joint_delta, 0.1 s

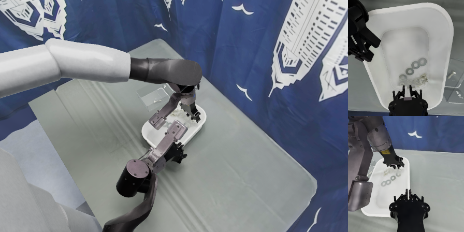R joints -1 7 -36 -106 33 40 -41, 447 -25 62, 78 15 -61, 14 -99 -7, 3. L joints -76 -1 108 -29 30 -45 -45, 580 59 25, 17 -3 -99, -5 100 -3, 16. Camera 235 -243 754, 34 40 -85, 76 -65 0

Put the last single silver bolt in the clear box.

R500500500500500500500497 L496508493497487501487525
